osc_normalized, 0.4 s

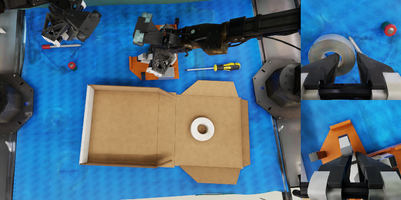R 128 -23 49, 17 47 -87, 94 -33 1, 4. L 205 218 85, -1 0 -100, -85 53 1, 24. Camera -170 -7 771, 20 -1 -98, -6 -100 0

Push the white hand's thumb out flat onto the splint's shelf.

[0.001, -0.046, -0.065, 0.282, -0.064, 0.029, 0.90, -0.133, -0.140, 0.021, -0.027, -0.011, -0.447, 1.00]
